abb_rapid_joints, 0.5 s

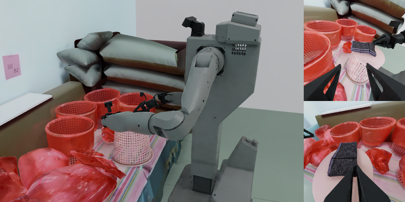R joints -3 -26 44 120 -40 -30 -32, 481 49 308, 80 44 -41, 42 -90 -14, 9. L joints -3 67 -17 -103 56 10 43, 513 291 346, 40 -84 -36, -85 -49 19, 67. Camera -275 1617 1016, 35 -87 -34, -93 -38 0
T_ROB_R: MoveAbsJ [-2.5,-25.8,43.9,119.9,-40.4,-30.2,-31.5], vmax, fine, tool0;
T_ROB_R: g_MoveTo 9.0;
T_ROB_L: MoveAbsJ [-3.1,67.5,-16.9,-103.2,56.0,10.2,43.3], vmax, fine, tool0;
T_ROB_L: g_MoveTo 66.9;

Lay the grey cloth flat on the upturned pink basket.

T_ROB_R: MoveAbsJ [-0.4,-27.5,44.2,120.7,-39.9,-29.4,-31.6], vmax, fine, tool0;
T_ROB_R: g_MoveTo 0.0;
T_ROB_L: g_MoveTo 67.1;
